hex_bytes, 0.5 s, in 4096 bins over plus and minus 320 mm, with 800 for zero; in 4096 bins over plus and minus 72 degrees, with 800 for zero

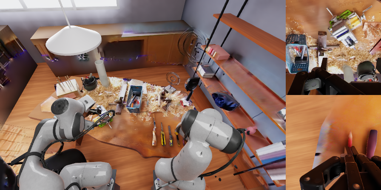R 439 1095 389, 0 100 0, -100 0 1, 6. L -316 716 440, 0 88 47, -100 0 0, 89. Camera 1114, 2 76 64, 100 -3 0

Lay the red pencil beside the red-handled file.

7FF8017FF7FA8027F8CA1800800800800800800000
